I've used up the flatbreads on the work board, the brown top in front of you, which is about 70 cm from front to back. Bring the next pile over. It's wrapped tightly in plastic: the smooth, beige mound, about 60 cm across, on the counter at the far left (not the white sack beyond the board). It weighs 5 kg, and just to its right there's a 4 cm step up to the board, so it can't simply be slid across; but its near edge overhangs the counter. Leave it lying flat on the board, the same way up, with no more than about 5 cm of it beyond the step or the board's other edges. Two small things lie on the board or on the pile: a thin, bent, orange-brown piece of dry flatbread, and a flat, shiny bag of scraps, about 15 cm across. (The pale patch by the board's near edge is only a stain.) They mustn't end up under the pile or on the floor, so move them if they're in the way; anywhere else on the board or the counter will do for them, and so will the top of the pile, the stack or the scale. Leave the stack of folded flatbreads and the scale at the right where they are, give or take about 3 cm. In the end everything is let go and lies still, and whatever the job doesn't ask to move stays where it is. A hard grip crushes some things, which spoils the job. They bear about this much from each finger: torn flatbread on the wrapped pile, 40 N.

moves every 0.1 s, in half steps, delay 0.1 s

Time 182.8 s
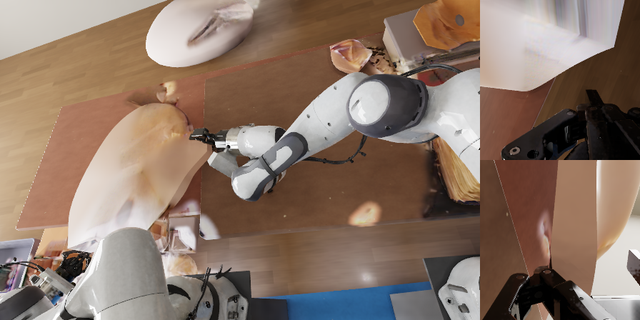C558 R404685375411532532467405503071e541615327 L274729302531541586544574449000e350629234

R494480500 L494504520
R494480500 L494506520
R494480500 L495504512
R494480500 L498502506
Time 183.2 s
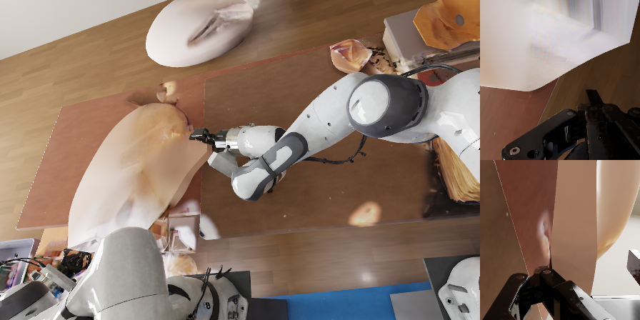C558 R404685375411532532467405503071e541615327 L274730305530541586544574449000e350631236

R494480500
R494480500
R494480500
R494480500
R494480500
R494480500
R494480500
R494480500
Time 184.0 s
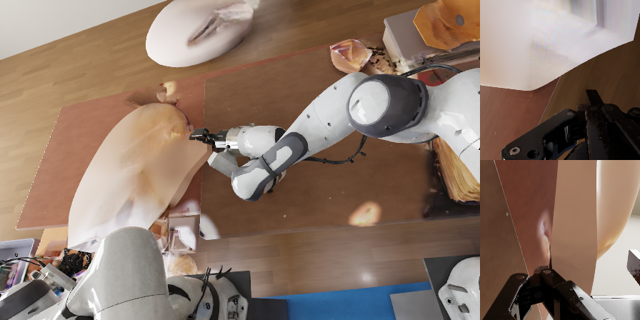C558 R404685375411532532467405503071e541615327 L273730306530540586544574450000e350631237

R494480500
R494480500 L514496505498506496500
R490480501 L527492510499510490500
R488482503 L531490512497514488500
R486482503 L529492512497512490500
R486482503 L523498510497510492500e499500516
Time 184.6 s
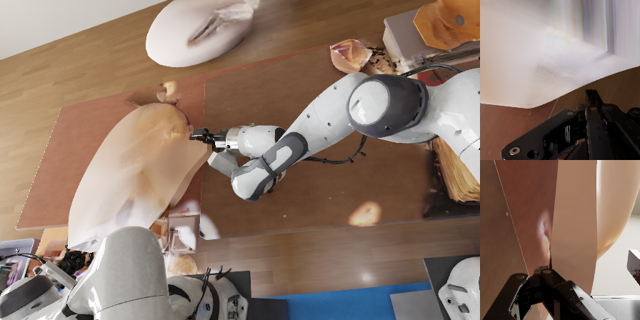C558 R404685375411532532467406503071e541615327 L279728308539538584545571446000e350632239

R488482499 L519502511496506494500
R490480497 L511494509498504496500
R490480497 L509490509498502496500
R490480497 L504486500
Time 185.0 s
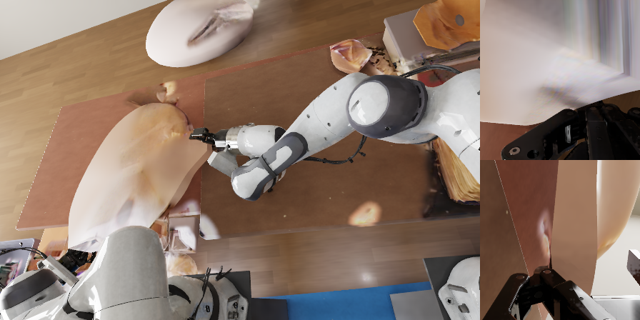C558 R404685376411532533467406502071e541616327 L282727311544538581546568443000e349632242

R486480497 L502484498498502498500
R484482499498500504490 L504476498
R484482499494500502490 L506468496502506498500
R488480497492500503490 L506464496504506498500
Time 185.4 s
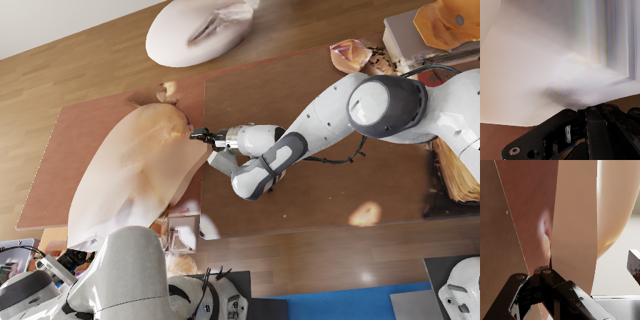C558 R404685376411532533467406504071e541616327 L282726311545539580546567442000e348629241

R491478491494500504490 L506466496504506498500
R493480487496500504490 L508468501504506500500
R493480489496500506490 L510468503502506500500
R490480493 L514474505502506498500
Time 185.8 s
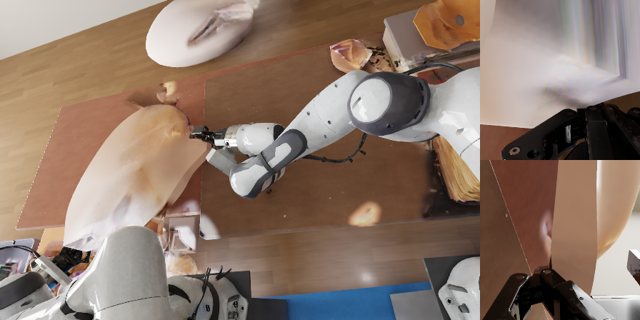C558 R404685376411534532467406509071e541615327 L281722310546540580543569441000e348626240

R486482495498498504490 L514472503504506496500
R482482495 L512470501506506496500
R483482493498498504490 L510466501506508496500
R483480489 L510466499504508496500
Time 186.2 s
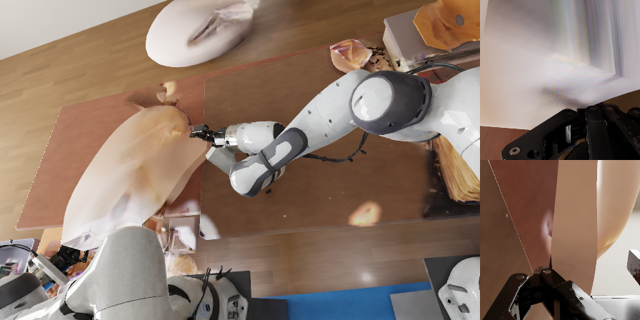C558 R404685377411534531468406511071e542615328 L281720310546540579542569441000e347624239

R487480487498498506490 L510462501504506496500
R491478487498498506490 L510458503506506496500
R491478485498498506490 L514462505506506496500
R491480485 L514468505506506496500
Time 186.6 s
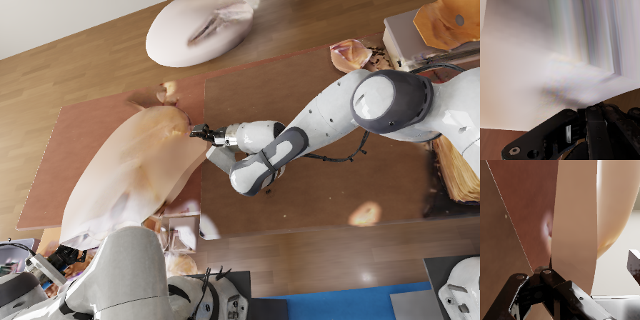C558 R404685377411534531468406512071e542615328 L281718310547540578540569440000e347623239

R487482487 L514472507504504496500
R485482489 L514472507504504494500
R481484491 L513470509504504494500
R500500500500500500490 L500500500500500500500
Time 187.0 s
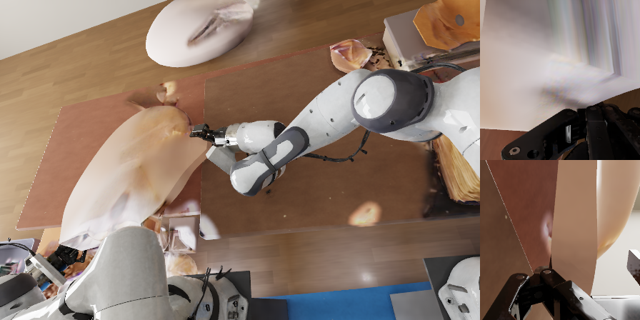C558 R404685376411534531468406513071e543615328 L281718310547541578540569440000e347622239

hold
L500492502
R498492504 L498482502
R498490504 L498482502
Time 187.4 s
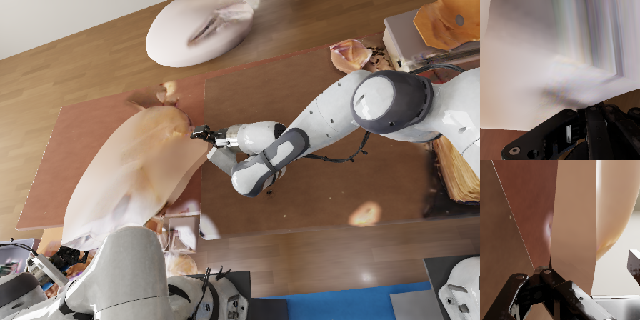C558 R404686376411534531468406512071e543615328 L281720310547542578540569439000e347623239

R498492504 L498482502
R498492504 L498482502
R498492504 L498484502
R498492504 L500486502
R498492504 L500490502
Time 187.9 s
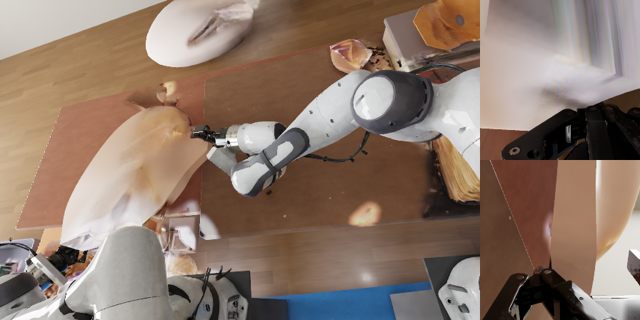C558 R404686376411534531468406513071e543615328 L281719310547542578539569439000e347622239

R498492502 L500494502
R498492502 L500496502
R498492502
R498492502
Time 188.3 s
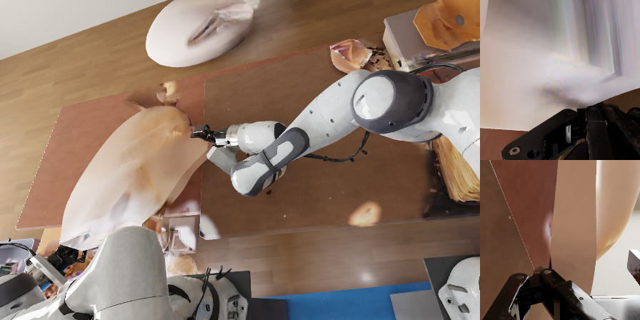C558 R404686376411534531468406513071e543615328 L281718310547541578540569440000e347622239

R502492502 L504498502498500498500
R504492502 L510498505
R510492505 L519500508498500496500
R514494505 L527502512498502496500
R520494504 L535502515498504496500
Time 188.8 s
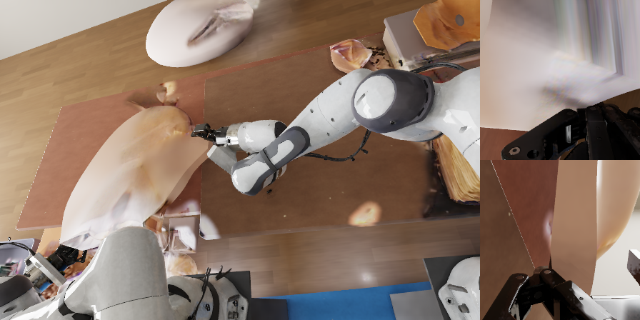C558 R405686377411535531468406513072e543615328 L283718310548541578541567439000e346619238

R522492502498498502490 L537500515496504496500
R526490502 L543498513496504494500
R528488500 L547496512496504494500
R532488498 L553498512494504494500
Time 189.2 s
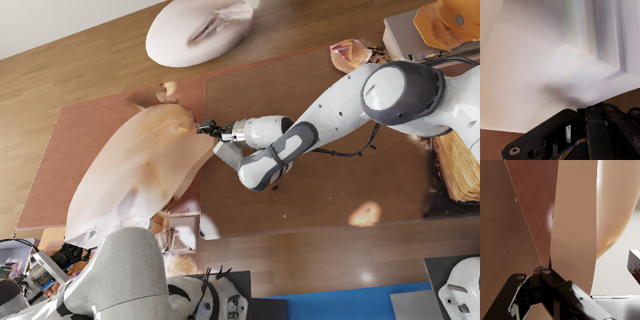C558 R410686380412535531467406513072e548614330 L289717311550542576542564436000e346614235

R536488499498498504490 L559496513493504491500
R538488499 L563494515493506491500e502468476
R540486499496496504490 L565494515495506492500e504474476
R536484497496496502490 L563496515495504492500
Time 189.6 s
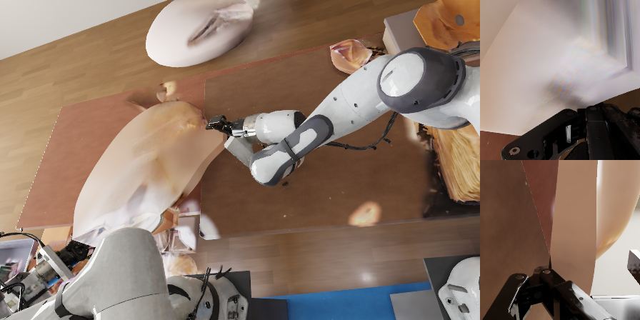C558 R419686383412535530467407514072e556613333 L298716311554543572544558432000e346606232

R534482497 L565494513493504489500
R535484495 L565496515491506489500
R537488495498496504490 L565498515493506489500
R537486493500494504490 L565500513493504489500e505482486
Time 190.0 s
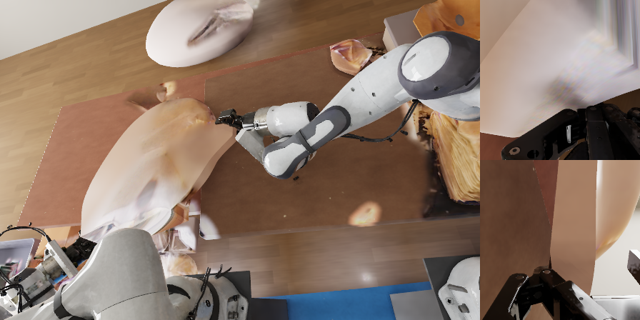C558 R428685385412537529467407515072e564611335 L309715312559543568546551428000e346600229

R535486493500494504490 L565500513491504489500e505484482
R533484492 L563496513491502491500
R531484492 L563496515491502491500
R533484494 L565498517491504489500
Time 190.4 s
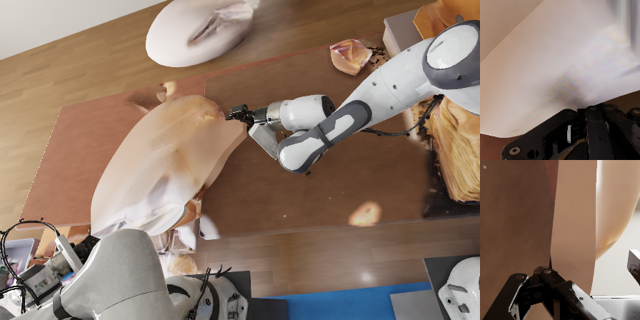C558 R437685387411537528466407515072e574612336 L319715312562544565549542424000e347596227

R535482493498496502490 L567498517491504487500
R533482492498496504490 L565496519491504489500
R531482490500494506490 L563490519491504491500e504480496
R533484492501496508490 L563486519491504491500e504478494
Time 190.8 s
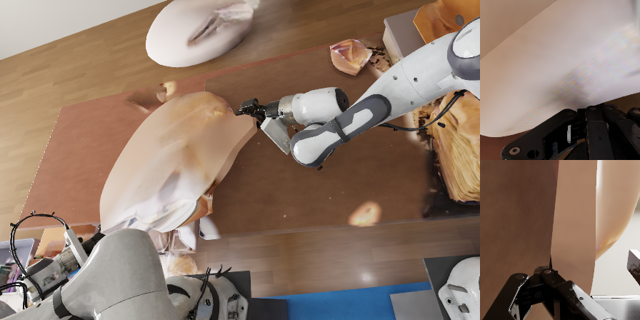C558 R446685390411537527466407515071e583612336 L329714313566545560551532420000e348592228

R533484490501496508490 L563484517491504491500
R529480490502496506490 L561484517491502491500
R529480492502494506490 L563480519491502491500
R535486491502494506460 L566480525491504489500
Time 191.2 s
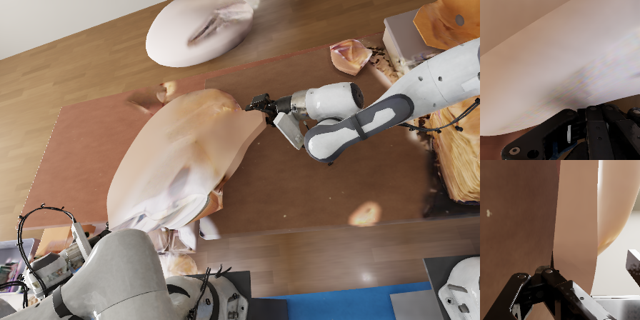C558 R454683392410535527468406514069e594617334 L339713313569546555551522417000e348587227

R541490489500496506460 L568480527491504489500
R539488487500496506460 L566480527491502489500e504482506
R533484486500494504490 L562478525491502489500e504482502
R531486488500494504490 L565476521491502489500
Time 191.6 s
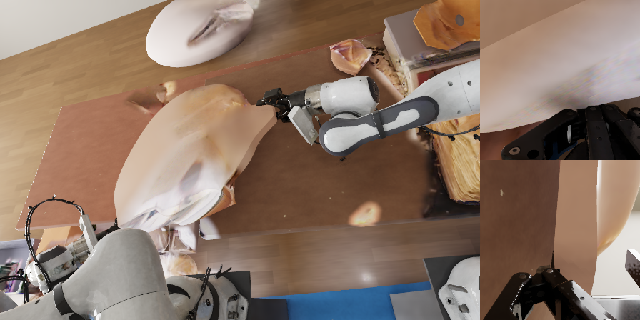C558 R464683395409533526469406514068e606624329 L349711314573547550551511415000e349582229

R533486486500494504490 L564478523491502491500
R533486486500494504490 L564480525491502491500
R531486486500494504490 L564482527491502491500
R531486486500494504490 L566486527491502491500
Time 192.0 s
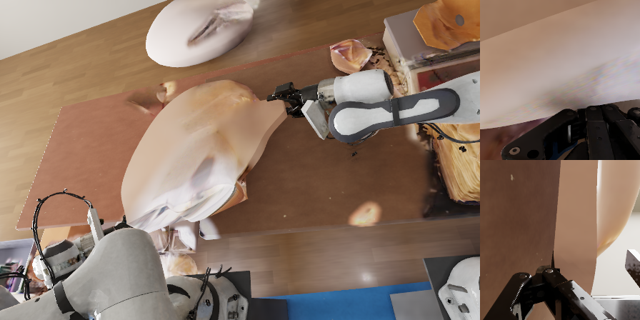C558 R473682397409533525470406513068e615627324 L359708314576547545551500414000e350577231

R531486486500494504490 L566488527491500491500
R531486486500494504490 L568486527494500494500
R529484486500494504490 L566486525
R525484486500494504490 L566486523e505496490
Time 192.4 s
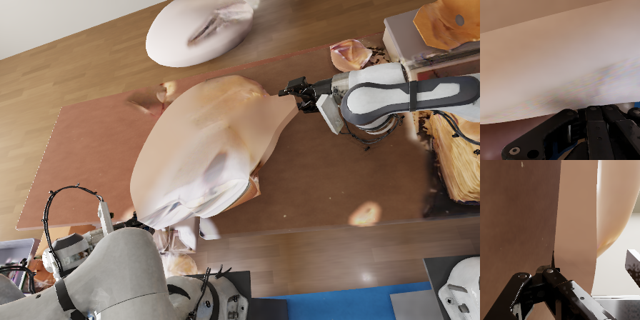C558 R482682399409532525470405512068e622627320 L369707316577548542551492415000e351574233

R527482486500494504490 L568484523e503498486
R527482484500494504490 L570484523
R529482484500494504490 L570486523502500496500
R527482484500494504490 L568486523
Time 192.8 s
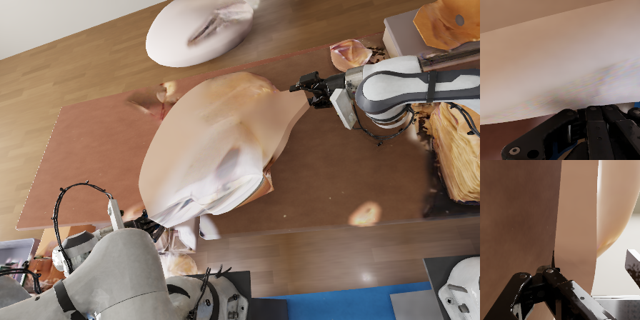C558 R491682401408532524470405512068e628626315 L379706316577548542552492415000e352573231

R527482486498494504490e525482484 L566484523
R525482488498494504490e523478486 L568486523
R527478488500494502490 L571488521502502496500
R527480488500494502490 L571490521
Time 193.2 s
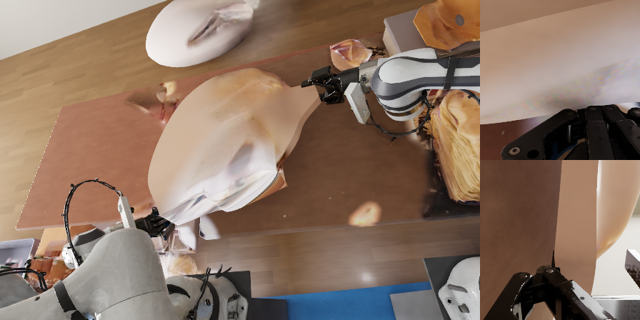C558 R500681403408533523469406512068e633623312 L389706317577548542552491415000e352572231

R527484486500494504490 L569490521
R529484486500494504490 L570490523502500498500
R529482488500494504490e519474485 L570490523
R527482490500494504490e519466491 L570490523
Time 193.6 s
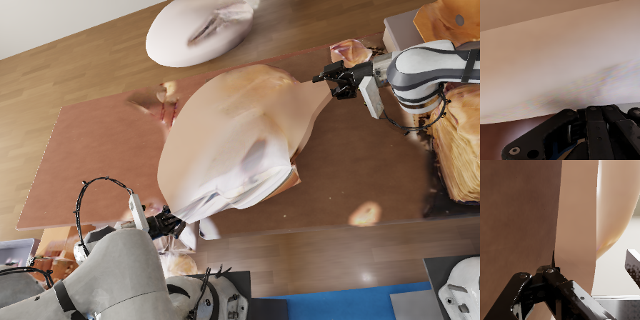C558 R510681405408533522469406511068e637622308 L399705318577548542553489416000e352572232

R525480490500494502490 L571490521
R523480490500494502490 L569490521
R527484488498494504490 L569490521502500498500
R509486487498494504490 L551490520
